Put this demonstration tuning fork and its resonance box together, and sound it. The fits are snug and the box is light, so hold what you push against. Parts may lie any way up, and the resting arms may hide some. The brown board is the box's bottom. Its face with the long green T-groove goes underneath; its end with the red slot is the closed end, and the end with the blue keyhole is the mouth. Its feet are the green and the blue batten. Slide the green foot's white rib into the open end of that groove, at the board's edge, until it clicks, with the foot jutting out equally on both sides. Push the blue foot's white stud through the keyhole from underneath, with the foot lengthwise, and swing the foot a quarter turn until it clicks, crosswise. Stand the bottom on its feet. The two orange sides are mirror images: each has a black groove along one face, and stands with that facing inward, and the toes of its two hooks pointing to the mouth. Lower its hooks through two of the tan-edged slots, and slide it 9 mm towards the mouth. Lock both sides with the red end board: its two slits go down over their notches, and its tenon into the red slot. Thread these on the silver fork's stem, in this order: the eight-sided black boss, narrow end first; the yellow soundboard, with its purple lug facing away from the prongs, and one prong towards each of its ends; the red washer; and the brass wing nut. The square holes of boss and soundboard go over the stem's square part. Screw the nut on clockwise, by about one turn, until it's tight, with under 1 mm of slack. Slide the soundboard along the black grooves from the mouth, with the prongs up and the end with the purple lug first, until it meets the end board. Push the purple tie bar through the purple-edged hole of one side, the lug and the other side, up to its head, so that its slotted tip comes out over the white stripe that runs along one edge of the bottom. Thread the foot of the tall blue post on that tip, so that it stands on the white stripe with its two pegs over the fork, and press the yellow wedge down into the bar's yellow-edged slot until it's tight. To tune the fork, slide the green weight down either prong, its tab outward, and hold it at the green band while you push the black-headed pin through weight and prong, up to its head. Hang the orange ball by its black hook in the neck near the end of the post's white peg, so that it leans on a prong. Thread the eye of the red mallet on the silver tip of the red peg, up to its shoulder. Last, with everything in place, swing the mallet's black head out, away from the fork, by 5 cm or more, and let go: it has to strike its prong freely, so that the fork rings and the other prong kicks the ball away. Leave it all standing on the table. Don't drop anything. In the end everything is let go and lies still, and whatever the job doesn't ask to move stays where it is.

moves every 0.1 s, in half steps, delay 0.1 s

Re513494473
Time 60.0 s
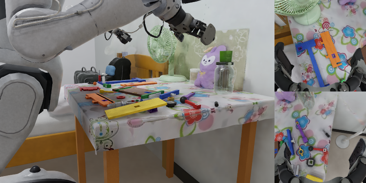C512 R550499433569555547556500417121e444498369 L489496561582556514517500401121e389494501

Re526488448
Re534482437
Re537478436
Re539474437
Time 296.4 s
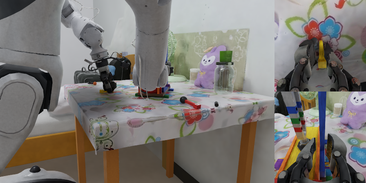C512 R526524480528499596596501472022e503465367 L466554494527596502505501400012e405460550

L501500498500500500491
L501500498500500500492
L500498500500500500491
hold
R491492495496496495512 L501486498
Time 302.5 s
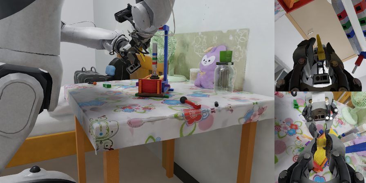C512 R499503475484539591583456534017e510431353 L501512480554529421578448534019e389479534

R559532495499538525490 L496502502
R581548491494554538490 Le503488515
R596556491493564549490 L496502500e502486517
R588552491491558548490 L495504501
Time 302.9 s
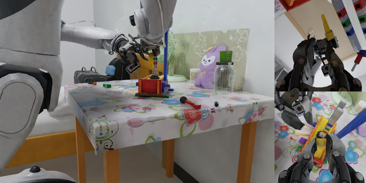C512 R513509474505540592597477505017e509436352 L501512481554528421578448535019e389478536

R576548493489550547490 L497502498
R553542505492534534490
R534540513494522522490
R515538518497510512490
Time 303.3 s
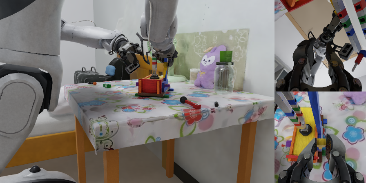C512 R528519473521549584596505473017e509441355 L500512481554529421578448534019e389477537

R502534520 Le505490512
R497522512 Le504490514
R496510507
R497502505
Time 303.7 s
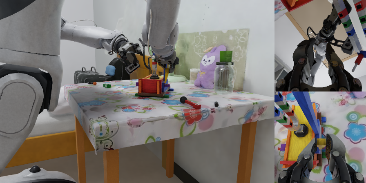C512 R530524475522551583595508470017e510444359 L500512481554529421578448534019e389476538

R496500502
R496500502
R496500502
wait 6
R499502502501500498490
R499504502500500496490
R499506502
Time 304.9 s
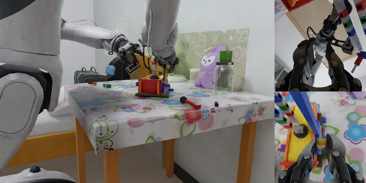C512 R530524475522550584595508470017e510445359 L500512481554529421578448534019e389476538

R500506500
R500508500
R500508500501502498490
R499506497
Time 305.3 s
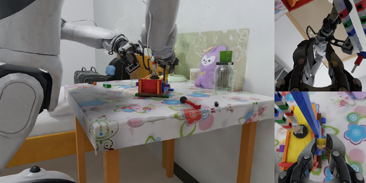C512 R530525476523550584595507470017e510445360 L500512481554529421578448534019e389476538

R500506496
R500504496498498499490
R499504495
R499504495
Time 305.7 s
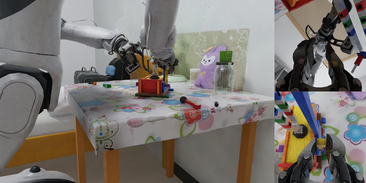C512 R530525476524549584595506470017e510446360 L500512481554529421578448534019e389476538

R498504496
R499504497
R500504500
R501506498
R501506498
R499508497
R499508497
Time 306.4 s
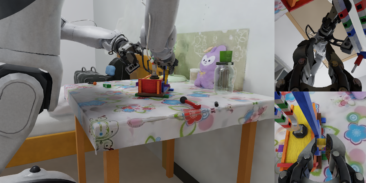C512 R530526476523549584595506470017e510446360 L500512481554529421578448534019e389476538

R500506496
R500506496
R500504496
R500504496
R500504496
R499504497
R499504497
R500504496
R500504496
R499504497
R499504497
R499504497
R502504497
R499508497
R499510497
R499516497
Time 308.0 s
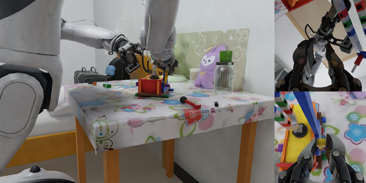C512 R530527476523549584595506470017e510447360 L500512481554529421578448534019e389476538

R498522496
R497524498
R497524498
R497518501499500497490
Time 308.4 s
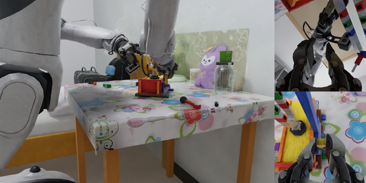C512 R529530475524549584595506470017e509448361 L500512481554529421578448534019e389476538

R497514501
R497514501
R497514501
R498516499
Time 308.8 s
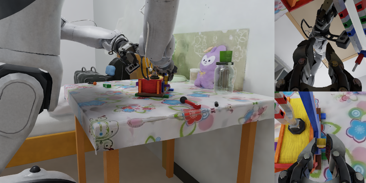C512 R529532476524549584595505470017e509450363 L500512481554529421578448534019e389476538

R498518496
R496522495
R497526494
R495524493
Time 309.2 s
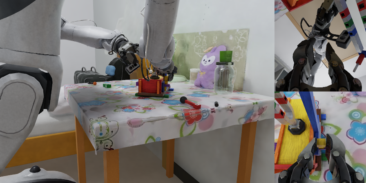C512 R529532477524547585595504470017e509450363 L500512481554529421578448534019e389476538

R494524490494500503490
R494524490494500503490
R494524490494502503490
R495524488494502503490
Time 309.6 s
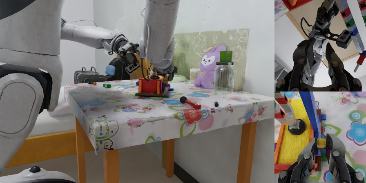C512 R529532477524547585595504470017e509451364 L500512481554529421578448534019e389476538

R494524487494500503490
R494524487494500503490
R494524487494500503490
R494524487494500503490
R494524487494500503490
R494524487494500503490
R494524487494500503490
R494524487494500503490
R494524487494500503490
R494524487494502503490
R494526490496500502490
R493528492
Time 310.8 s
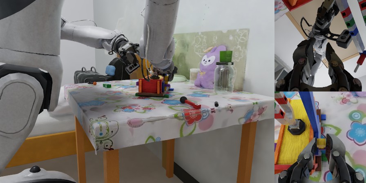C512 R530533477524546585595505470017e509451364 L500512481554529421578448534019e389476538

R494530494497500501490
R494534494499500502490
R493534492
R500500500500500500490
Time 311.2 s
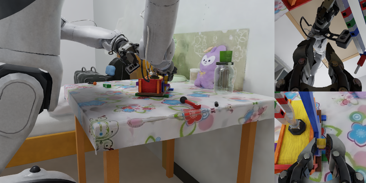C512 R529533478524544586595505471017e509452364 L500512481554529421578448534019e389476538

R500500500500500500490
R499496490
R501496491
R503498495e500496496
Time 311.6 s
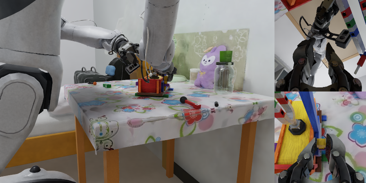C512 R529533478524544587596506471017e509452364 L500512481554529421578448534019e389476538

R505496499
R505496499
R505498499
R505498499
R505496499
R505496499
R504500500
R504502500
R504506500
R504510500
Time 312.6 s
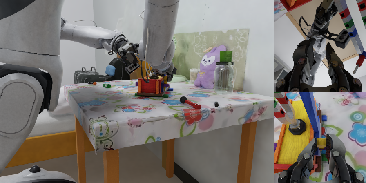C512 R529533477524543587596506471017e509452364 L500512481554529421578448534019e389476538

R503514499501500498490
R502518497
R500522493
R498524492497502501490
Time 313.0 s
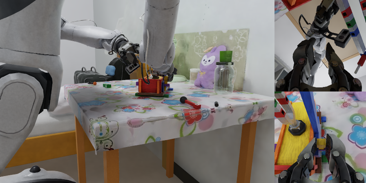C512 R529533478524541588596505472017e508453365 L500512481554529421578448534019e389476538

R498524492
R497524489
R497524489495500501490
R497524489495500501490
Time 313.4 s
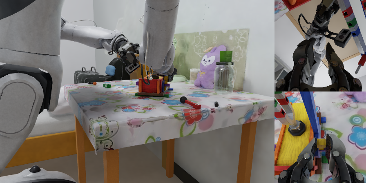C512 R529533479525539589596505471017e508454365 L500512481554529421578448534019e389476538

R497524489494500503490
R497524489494502503490
R495524488492502502490
R495524488492502502490
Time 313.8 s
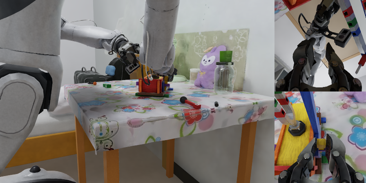C512 R529533479525539589596505471017e508454365 L500512481554529421578448534019e389476538

R495524488494500503490
R495524488494500503490
R496524486494500503490
R495524488494500503490
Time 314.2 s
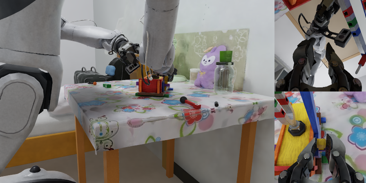C512 R530533479525539589596505471017e508454365 L500512481554529421578448534019e389476538

R495524488494500503490
R495524488492500502514 L500492512501504498500
R495524488493502500511 L501486522501506498500
R497516489495502501507 L506468550503508499500
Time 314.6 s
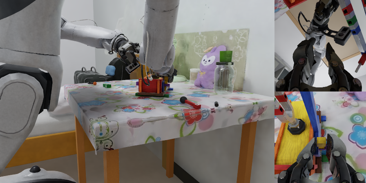C512 R529534478525541588596505471023e508454365 L500511482552528420579448533019e390475540

R497506494 L505452568502512501500
R490496473 L511432597503508499500
R483484453499498502500 L511422613504504500500
R473468454500490500500 L511420613504496500500e502434548
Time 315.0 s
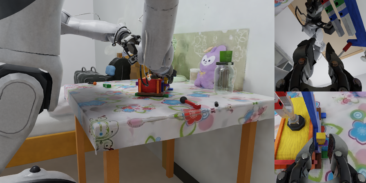C512 R527534475524542587596506471027e508452362 L500500496546529416582449527019e393468546

R472452465501484498500 L512424606503488499500e492438542
R447442495502470497515 L507446580500488500500
R424442519502460497515 L505460559498488499500
R405454552500454496509 L502478529498492499500
